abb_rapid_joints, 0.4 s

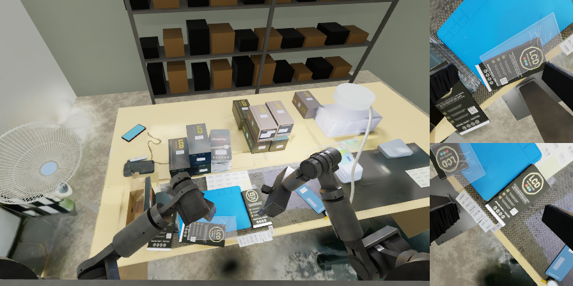R joints 117 -80 -101 -99 18 114 -28, 436 -206 173, 13 22 -97, 87 -50 0, 96. L joints 65 111 -50 -77 8 107 -29, 405 64 157, 15 -9 -99, -50 -87 0, 96. Torso joints 243. Base. Camera 62 -4 932, 68 0 -74, 0 -100 0
T_ROB_R: MoveAbsJ [117.3,-79.7,-101.3,-98.6,18.0,113.6,-28.1], vmax, fine, tool0;
T_ROB_R: g_MoveTo 96.0;
T_ROB_L: MoveAbsJ [64.6,111.1,-50.3,-76.9,7.6,107.2,-28.7], vmax, fine, tool0;
T_ROB_L: g_MoveTo 96.0;
Set_torso [242.5];
Set_base [0.0,0.0,0.0];

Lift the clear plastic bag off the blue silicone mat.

T_ROB_R: MoveAbsJ [117.4,-79.7,-101.3,-98.6,18.0,113.5,-28.0], vmax, fine, tool0;
T_ROB_R: g_MoveTo 95.2;
T_ROB_L: MoveAbsJ [64.7,111.1,-50.2,-76.8,7.5,107.1,-28.7], vmax, fine, tool0;
Set_torso [218.3];
